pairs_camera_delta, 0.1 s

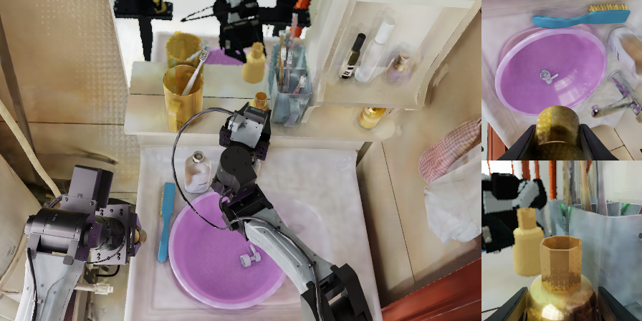R 34 -103 897, 34 -84 42, 94 34 -10, 47. L -204 146 815, 25 21 95, 0 -98 22, 29. Camera 1058, 9 -50 -86

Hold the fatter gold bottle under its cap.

R: position x=+0 y=-3 z=+7 rotation rx=-1.3 ry=+1.1 rz=-0.2 grip=-11 | L: position x=+0 y=+0 z=+0 rotation rx=+0.0 ry=+0.0 rz=+0.1 grip=-11
